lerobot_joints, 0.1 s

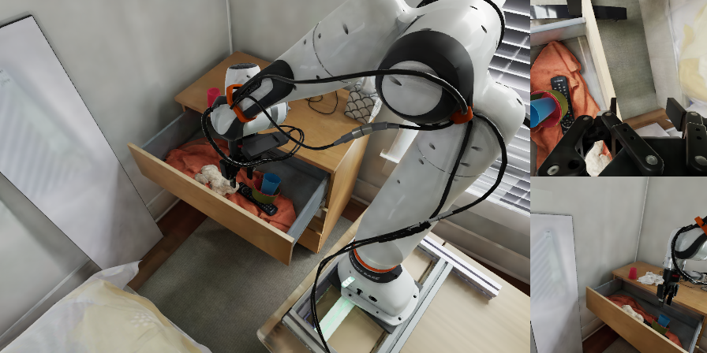R joints 6 -5 -1 -145 18 133 -6, 412 80 146, -14 22 -96, 6 97 21, 63. Camera -41 436 888, 44 -44 -78, -71 -70 0
{"j1.pos": 6.3, "j2.pos": -4.7, "j3.pos": -1.4, "j4.pos": -145.2, "j5.pos": 17.9, "j6.pos": 132.8, "j7.pos": -6.4, "grip.pos": 71}

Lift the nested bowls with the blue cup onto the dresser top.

{"j1.pos": 4.8, "j2.pos": 1.2, "j3.pos": -2.9, "j4.pos": -142.7, "j5.pos": 16.4, "j6.pos": 136.4, "j7.pos": -9.5, "grip.pos": 70}
